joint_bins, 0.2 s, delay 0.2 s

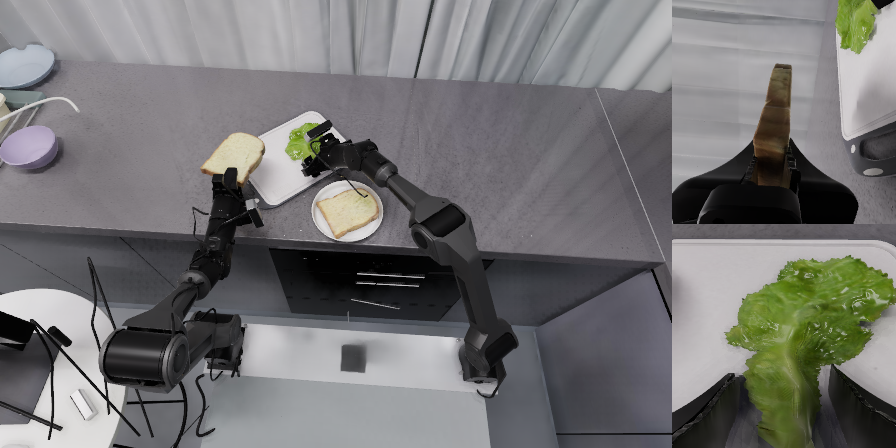R joints 38 133 -116 16 32 -16, 471 121 21, 46 55 -70, 73 -69 -5, 65. L joints -1 61 -13 1 -42 87, 317 289 137, 100 3 0, 0 0 -100, 14. Camera -180 24 815, 49 3 -87, 7 -100 0

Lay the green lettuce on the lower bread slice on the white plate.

128 127 129 128 127 128 145 128 128 128 128 128 128 32
